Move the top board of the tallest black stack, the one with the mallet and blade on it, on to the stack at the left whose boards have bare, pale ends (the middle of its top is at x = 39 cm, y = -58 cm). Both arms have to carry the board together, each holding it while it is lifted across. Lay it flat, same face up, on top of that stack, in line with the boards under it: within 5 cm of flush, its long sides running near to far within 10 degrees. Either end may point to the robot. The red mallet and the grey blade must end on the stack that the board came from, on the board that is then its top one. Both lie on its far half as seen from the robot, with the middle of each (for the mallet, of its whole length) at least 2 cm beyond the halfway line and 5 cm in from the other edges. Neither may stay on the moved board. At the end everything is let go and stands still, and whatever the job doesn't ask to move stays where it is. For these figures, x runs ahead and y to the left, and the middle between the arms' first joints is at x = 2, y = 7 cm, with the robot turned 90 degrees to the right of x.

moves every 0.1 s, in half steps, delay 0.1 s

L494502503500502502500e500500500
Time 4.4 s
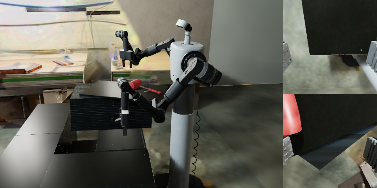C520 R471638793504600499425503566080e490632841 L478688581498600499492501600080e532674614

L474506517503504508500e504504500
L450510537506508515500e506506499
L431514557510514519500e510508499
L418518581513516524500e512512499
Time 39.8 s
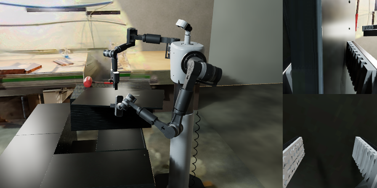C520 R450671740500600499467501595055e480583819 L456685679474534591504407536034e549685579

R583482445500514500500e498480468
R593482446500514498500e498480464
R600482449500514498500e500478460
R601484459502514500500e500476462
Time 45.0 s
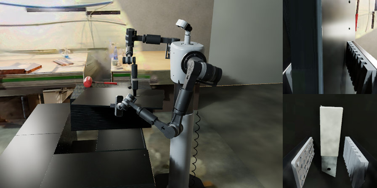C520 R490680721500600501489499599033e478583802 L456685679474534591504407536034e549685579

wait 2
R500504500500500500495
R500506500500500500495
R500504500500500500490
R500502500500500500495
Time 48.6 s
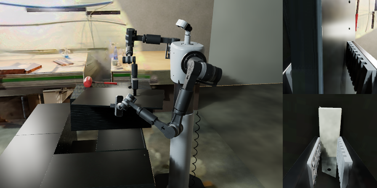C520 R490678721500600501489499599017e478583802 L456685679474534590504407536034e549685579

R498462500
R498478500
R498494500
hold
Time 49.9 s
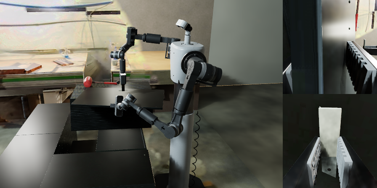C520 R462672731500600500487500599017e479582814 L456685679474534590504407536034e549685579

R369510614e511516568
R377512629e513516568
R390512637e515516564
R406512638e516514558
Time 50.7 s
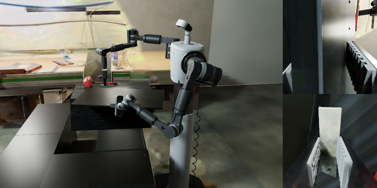C520 R421675779499600499487500599017e484587835 L456685679474534590504407536034e549685579

R492502521e502502504
R498500504
hold
hold
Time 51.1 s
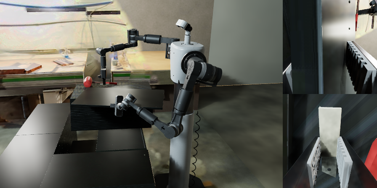C520 R419676784500600499489501599017e485588838 L456685679474534590504407536034e549685579

hold
R500504500
R502508500
R502514500
R500518500
R500520500
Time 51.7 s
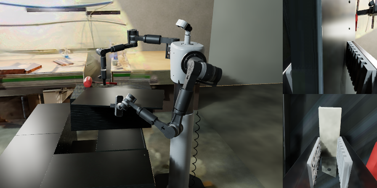C520 R420678784500600500489500599017e484588838 L456685679474534590504407536034e549685579

R500518500
R500516500
R500516500
R502512500
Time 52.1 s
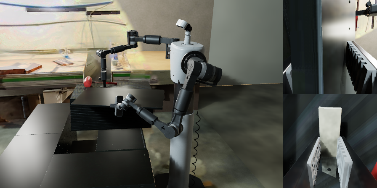C520 R419681785500600500489500599017e484590838 L456685679474534590504407536034e549685579

R502508500
R500504500502500500506
hold
R500500498500500500518
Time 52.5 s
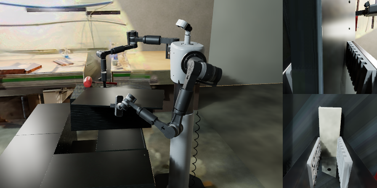C520 R420683785500600500489500599017e484591838 L456685679474534590504407536034e549685579

R500500500500500500518
R500500500500500500507
hold
hold
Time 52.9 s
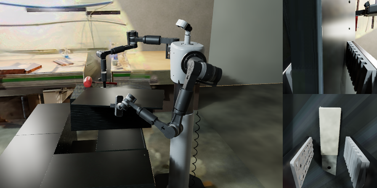C520 R420683785500600500489500599035e484591837 L456685679474534590504407536034e549685579

hold
R500494500
R500486500
R500468500
R500452500
R502442500500500500513
R508440501500500500513
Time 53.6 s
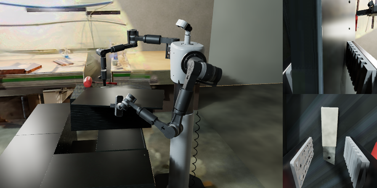C520 R420676785501600501489499599039e485588838 L456685679474534590504407536034e549685579

R510438501500500502516
R510436501500500502512
R512434503500500500517
R512436503500500500513
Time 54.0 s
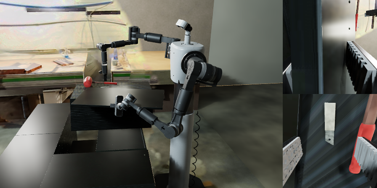C520 R422664785501600501489499599064e486581839 L456685679474534590504407536034e549685579

R508448501500500502511
R506460501500500502507
R502478500
R500492500
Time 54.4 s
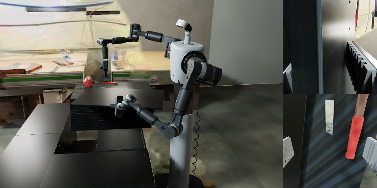C520 R424654785500600501489499599079e488576841 L456685679474534590504407536034e549685579

hold
hold
L498504498502498500490
L498508498504498500490
L500516500510500501490
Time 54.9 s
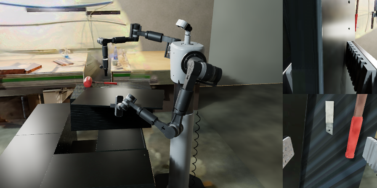C520 R424654785500600501489499599079e488576841 L455685679474533591505407535034e550686579

L500524500514500500490
L500520500508498499490
L500518502508498499490
L500520502510500499490
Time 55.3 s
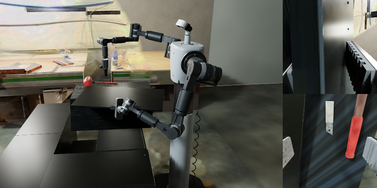C520 R424654785500600501489499599079e488576841 L455687680473526593506404528033e553687581

L498522500510500499490
L498516500508500501490
L500514502508498501490
L500514502508498501490
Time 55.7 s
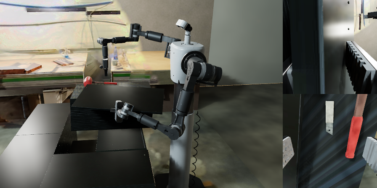C520 R424654785500600501489499599079e488576841 L455691680474519595506402521033e555689583

L500514502506500499490
L498514502506500499490
L498512502506500501490
L498510502
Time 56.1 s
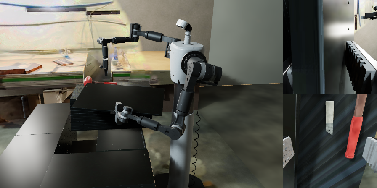C520 R424654785500600501489499599079e488576841 L455693680473514595506402516033e556690585

L500508502504500500490
L500508502
L498508500504498500490
L500508502
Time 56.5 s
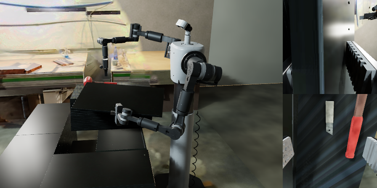C520 R424654785500600501489499599079e488576841 L455695681473511596507401513033e557690587

L500508502504500500490
L500506500
L498506500
L498506502502500500490
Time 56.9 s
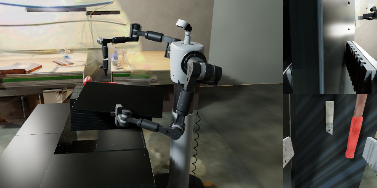C520 R424654785500600501489499599079e488576841 L455696681473509596507401511033e557691588

L500506502
L500506500502500500490
L500504500
L498504500502498500490
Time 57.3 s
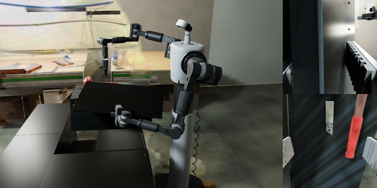C520 R424654785500600501489499599079e488576841 L455696681473507596507401509033e557691589

L498506502504500500490
L500506502
L500506502502500500490
L500506500
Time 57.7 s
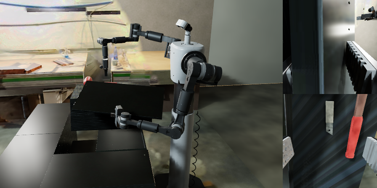C520 R424654785500600501489499599079e488576841 L455697681473505596507400507033e558691590

hold
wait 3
R498500498e500498500
R497500494501502506500e504492502
R496500485502506516500e509482509
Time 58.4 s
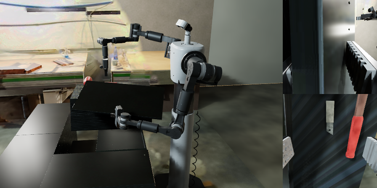C520 R424653785499600501489499599079e488575841 L455698681473504596507400506033e558691590

R496496479500506520500e515472512
R501496474499506524500e517464512
R510498467497508528500e521456514
R522498462493506527500e525452515
